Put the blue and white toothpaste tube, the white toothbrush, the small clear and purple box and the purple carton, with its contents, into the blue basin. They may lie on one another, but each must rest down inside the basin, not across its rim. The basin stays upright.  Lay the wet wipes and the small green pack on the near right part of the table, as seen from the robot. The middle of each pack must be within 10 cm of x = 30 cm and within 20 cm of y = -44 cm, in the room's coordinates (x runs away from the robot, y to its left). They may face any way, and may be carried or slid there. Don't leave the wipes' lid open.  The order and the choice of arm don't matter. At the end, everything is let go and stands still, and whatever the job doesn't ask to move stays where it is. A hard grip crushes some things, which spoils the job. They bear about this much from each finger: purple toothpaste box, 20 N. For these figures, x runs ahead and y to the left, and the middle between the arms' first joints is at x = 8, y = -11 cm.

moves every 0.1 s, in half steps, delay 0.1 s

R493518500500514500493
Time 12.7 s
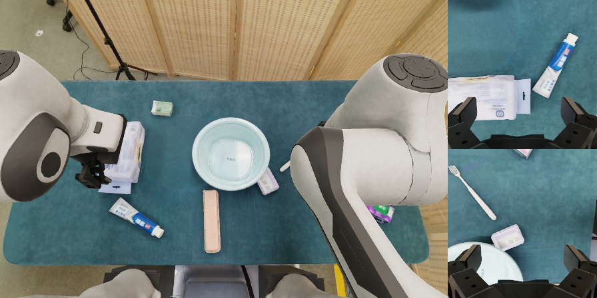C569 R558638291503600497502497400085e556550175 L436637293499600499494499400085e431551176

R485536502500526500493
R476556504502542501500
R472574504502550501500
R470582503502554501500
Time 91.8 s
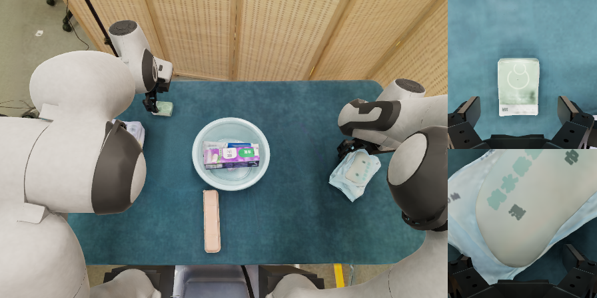C569 R618707322500598478401496485083e578564260 L441694372501600500490500401078e450570271

R453486383501504494500
R455486387503504492500
R452486388504504493500
R450486387504504493500
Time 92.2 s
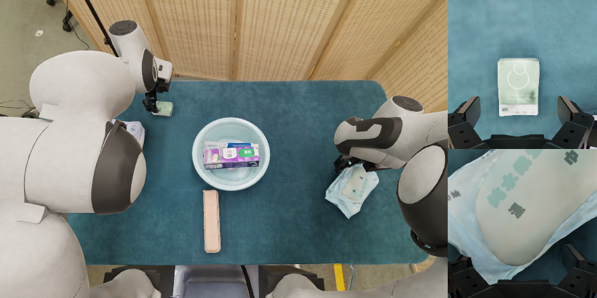C569 R613707308500597477401496485083e576558254 L441694372501600500490500401078e450570271

R451486394504504493500
R452486395503502495500
R451488397503502495500
R456488411505504496500
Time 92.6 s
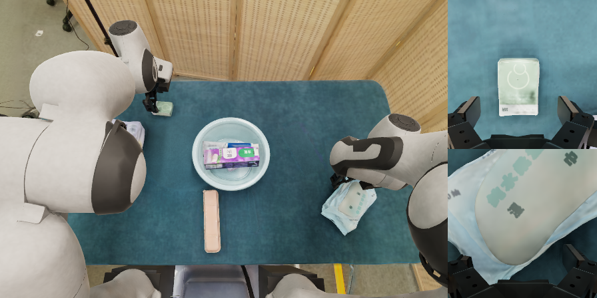C569 R608707295501597477401497485083e574554247 L441694372501600500490500401078e450570271

R462488425506504494500
R477482465506504494500
R491476499506504494500
R498442518505504496500
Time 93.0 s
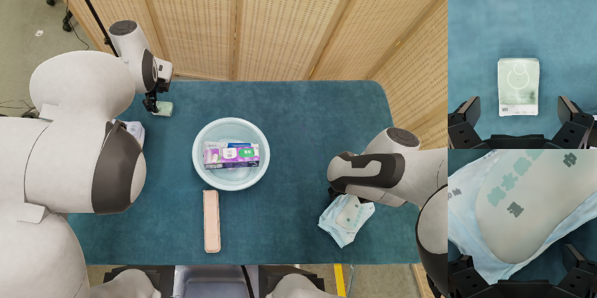C569 R605706287501597477401497485083e572550241 L441694372501600500490500401078e450570271

R501410524503504495500
R498376518
R495352511
R490342501
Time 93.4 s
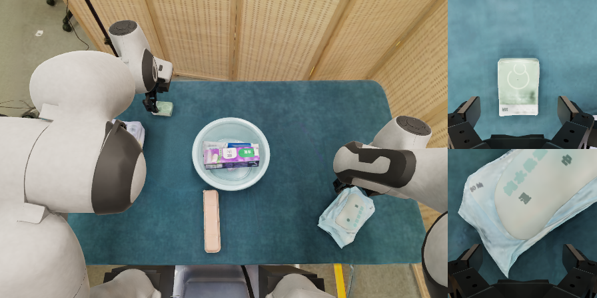C569 R607696291502597478401498485083e569548234 L441694372501600500490500401078e450570271

R487340494
R486356492
R486374489
R486420489
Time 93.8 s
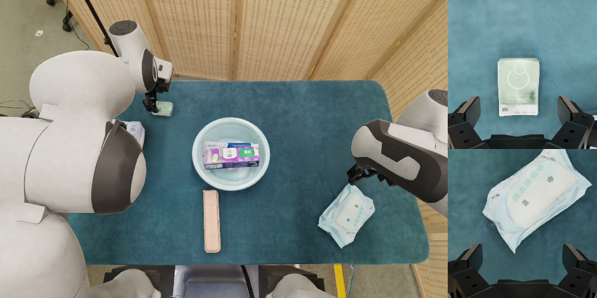C569 R607673292502598478401499486083e563543218 L441694372501600500490500401078e450570271

R486460489
R487490490
R487504490
R488506493
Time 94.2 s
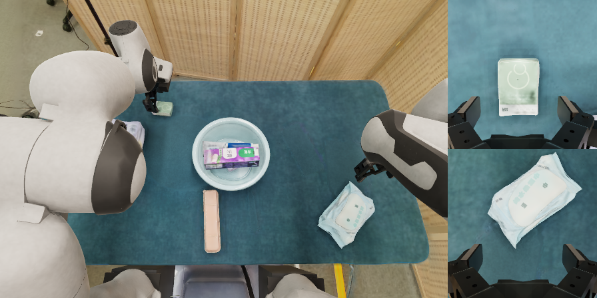C569 R607665292503598479401500486083e561543211 L441694372501600500490500401078e450570271

R493504493
R496502495
hold
hold
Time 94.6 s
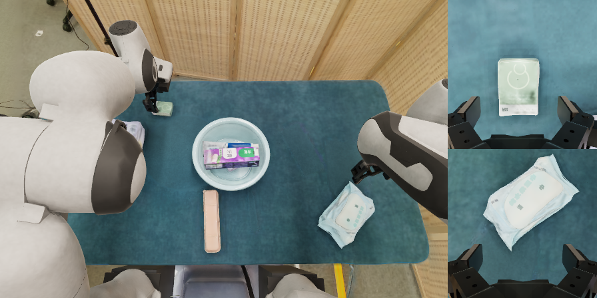C569 R605666291502598478401499485083e561543211 L441694372501600500490500401078e450570271

R503496499
hold
hold
hold
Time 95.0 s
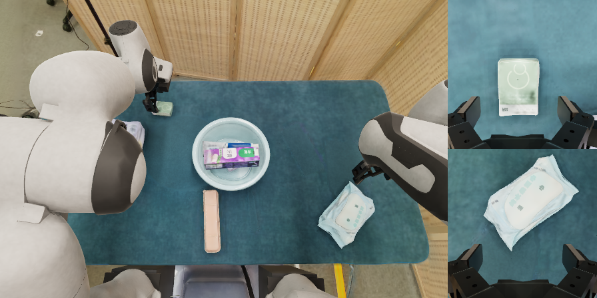C569 R605665291502598479401499486083e561543210 L441694372501600500490500401078e450570271

hold
hold
R503502502
R503502502
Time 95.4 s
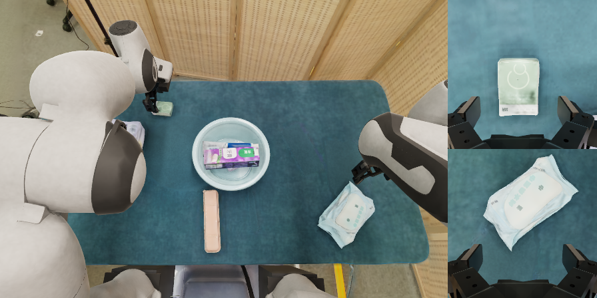C569 R605665291502598479401499487083e561543210 L441694372501600500490500401078e450570271

R502502504
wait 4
R507500504 L502516501
R512498507 L502534501
R517496511 L504552500
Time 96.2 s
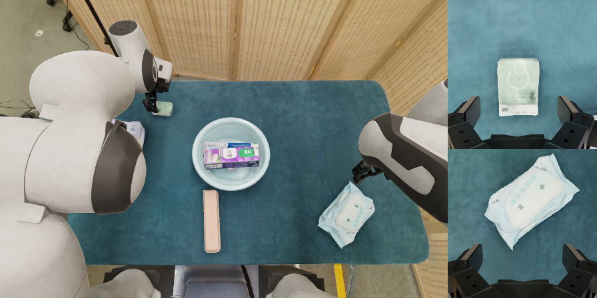C569 R605665291503598479401500486083e561543210 L441694372501600500490500401078e450571271

R522494514 L503568502
R526492519 L502568504
R531490522 L503562507
R537488528 L502542508
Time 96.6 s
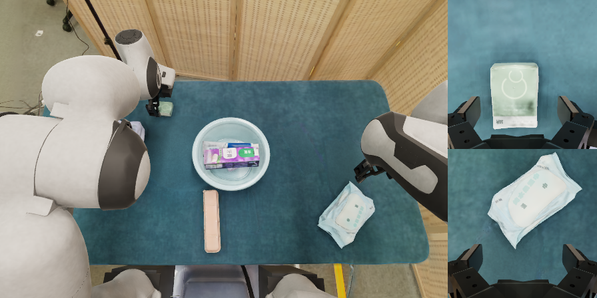C569 R607664292503598480401500487083e561543210 L442701371500600499489499401078e450573273

R543486529 L503526511
R546486531496496502500 L502514513
R548486530495494504500 L503508514
R550484529495494504500 L503508514501498498460
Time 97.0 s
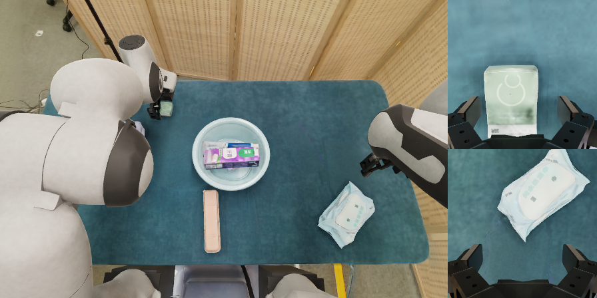C569 R611663296504598481401502488083e562543213 L442704371499600499489499401078e451575274

R551484527494494506500 L503508514501498498460
R551482527492496505500 L502508513501498498460
R551482527492496505500 L501510510500498500460
R550482529494496506500 L499508506500500500460
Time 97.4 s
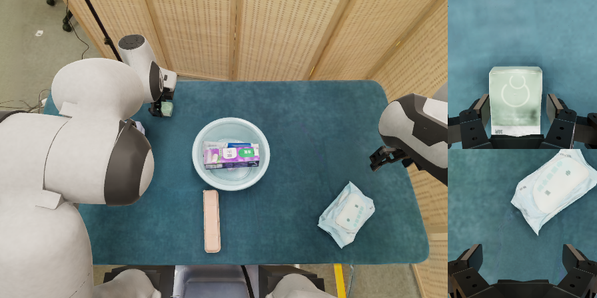C569 R618661299505598482401503488083e564543217 L442705372500600500490500400052e451575275

R549482528494496506500 L500506504500500500462
R549482528493496507500 L499508497497500501468
R548482530493496507500 L499508497497500501468
R546482531495496508500 L499486497497500501468
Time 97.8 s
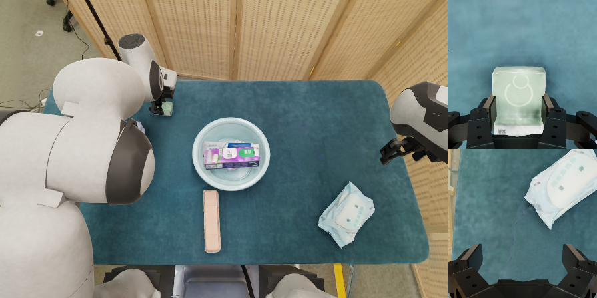C569 R624658303506598481401504488083e566544222 L442705373500600501491501400042e451576275

R546482531495496508500 L499464494
R539486529496496510500 L503436492
R534488526496496510500 L503408488
R527490521496496510500 L503388483
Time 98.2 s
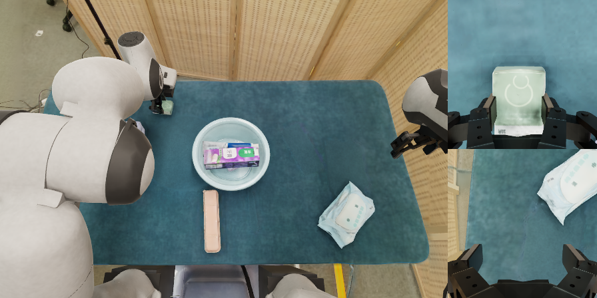C569 R631656307506598481401504488083e568545226 L443702374501600501491501400042e451575275

R522492518495496511500 L511380471
R518492516495496511500 L517388461
R515492514496496510500 L521406452
R513494513496496510500 L518424448
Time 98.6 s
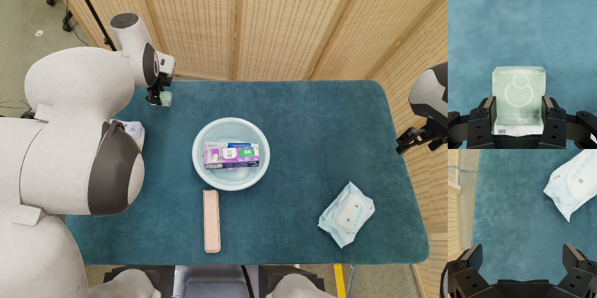C569 R634655309506598481401504488083e569546229 L444688375501600501490501401042e449569270

R510494511496496510500 L512440446
R511494509496496510500 L508450449
R511494509496496510500 L505458451
R511494509496496510500 L504462453
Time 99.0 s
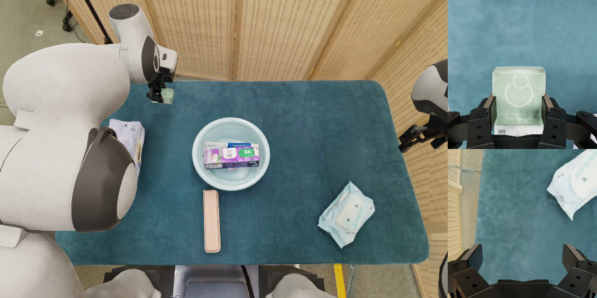C569 R636654310507598480401504487083e570546230 L448682372502600501490501401042e449565265

R509496508496496510500 L502464454
R509496508496496510500 L503464457
R509496508498496511500 L503464457
R509496508498496511500 L502466459
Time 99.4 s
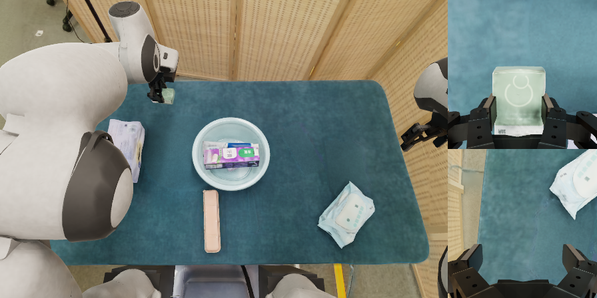C569 R637654311507598480401504487083e570547231 L449679370501600501490501401042e449563263

R506496506498496511500 L499470460
R504496505496496510500 L497476463
R500498504495496511500 L493480465
R500498504496496510500 L493482465
